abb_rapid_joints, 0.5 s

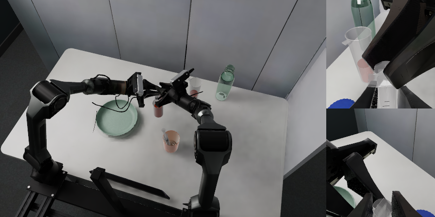R joints 16 110 -60 -68 -48 49, 416 -30 216, 46 84 -27, 86 -50 -9, 17. L joints -21 115 -65 68 -45 -43, 414 -13 186, 40 -85 -34, -91 -41 -2, 16. Camera -209 -231 1119, 50 15 -85, 29 -96 0
T_ROB_R: MoveAbsJ [15.6,109.8,-60.4,-68.4,-48.0,48.9], vmax, fine, tool0;
T_ROB_R: g_MoveTo 16.6;
T_ROB_L: MoveAbsJ [-21.0,115.1,-65.1,68.4,-45.4,-43.0], vmax, fine, tool0;
T_ROB_L: g_MoveTo 15.6;

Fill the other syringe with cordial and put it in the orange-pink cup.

T_ROB_R: MoveAbsJ [15.8,112.3,-58.8,-67.5,-47.7,44.5], vmax, fine, tool0;
T_ROB_R: g_MoveTo 0.0;
T_ROB_L: MoveAbsJ [-21.0,120.2,-62.6,60.6,-51.8,-34.1], vmax, fine, tool0;
T_ROB_L: g_MoveTo 0.0;
